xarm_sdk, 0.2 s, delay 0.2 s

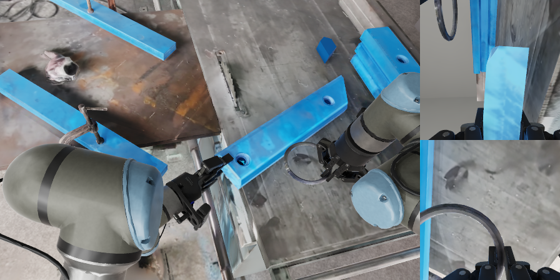R 369 -368 145, 1 3 -100, -82 -57 -3, 11. L 477 -149 66, 47 -88 -8, -4 7 -100, 35. Camera 103 38 814, 51 -18 -84, -19 -98 9
right.set_servo_cartesian([369.1, -368.1, 144.8, -178.4, 0.9, -55.2])
right.set_gripper_position(108)
left.set_servo_cartesian([477.4, -148.9, 65.5, -94.6, -0.1, -151.7])
left.set_gripper_position(339)

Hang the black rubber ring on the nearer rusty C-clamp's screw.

right.set_servo_cartesian([452.0, -288.1, 186.4, -173.0, 4.1, -38.3])
right.set_gripper_position(0)
left.set_servo_cartesian([463.1, -155.7, 38.1, -93.1, 0.0, -150.0])
left.set_gripper_position(3)
